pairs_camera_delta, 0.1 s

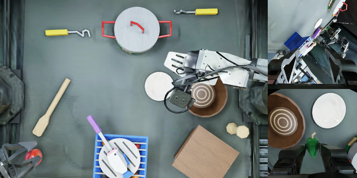R 163 -60 760, 1 3 100, -92 -39 2, 27. L -274 176 668, 84 -31 44, 11 -70 -70, 63. Camera 844, 1 -3 -100

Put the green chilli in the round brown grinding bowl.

R: position x=+22 y=+27 z=-4 rotation rx=+0.0 ry=-0.2 rz=-3.0 grip=-27 | L: position x=-13 y=+5 z=+0 rotation rx=-4.6 ry=-0.4 rz=-0.3 grip=+1
